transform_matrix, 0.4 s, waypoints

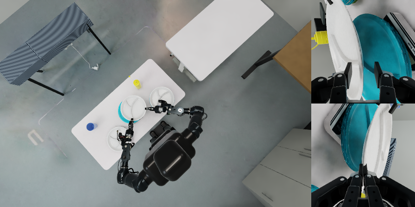R 373 -103 141, 63 59 -50, 37 34 87, 4. L 380 75 135, 56 -63 -53, -35 40 -85, 39. Camera 261 -131 1461, 7 -6 -100, -68 -74 0
right matrix: -0.681 0.365 0.635 0.373 0.732 0.342 0.589 -0.103 -0.002 0.866 -0.501 0.141; gripper: 0.004
left matrix: -0.749 -0.353 0.561 0.380 -0.662 0.402 -0.632 0.075 -0.002 -0.845 -0.535 0.135; gripper: 0.039

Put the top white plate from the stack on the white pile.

right matrix: -0.680 0.364 0.637 0.373 0.734 0.341 0.588 -0.104 -0.004 0.867 -0.499 0.141; gripper: 0.000
left matrix: -0.748 -0.352 0.563 0.381 -0.664 0.398 -0.633 0.073 -0.001 -0.847 -0.531 0.136; gripper: 0.000
